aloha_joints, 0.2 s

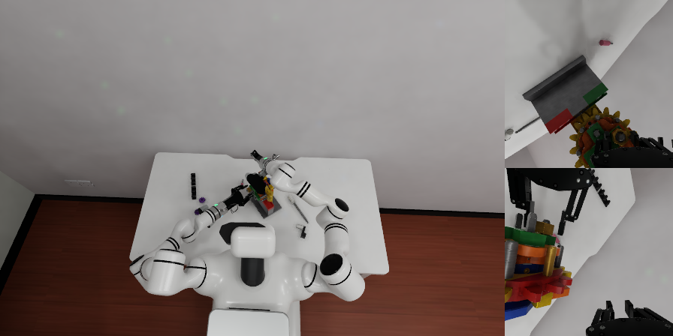R joints 63 104 68 77 32 -64 103, 543 15 262, 65 33 -69, 42 59 69, 23. L joints -8 -101 -50 -80 -159 14 166, 418 46 172, 69 -67 -27, 67 46 58, 37. Camera -157 -18 1373, 50 3 -87, 4 -100 -2
[-0.134, -1.765, -0.875, -1.405, -2.767, 0.246, 2.905, 0.59, 1.099, 1.816, 1.182, 1.348, 0.551, -1.112, 1.802, 0.37]

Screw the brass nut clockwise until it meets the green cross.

[-0.154, -1.743, -0.860, -1.405, -2.792, 0.244, 2.854, 0.52, 1.099, 1.816, 1.182, 1.348, 0.551, -1.112, 1.802, 0.37]
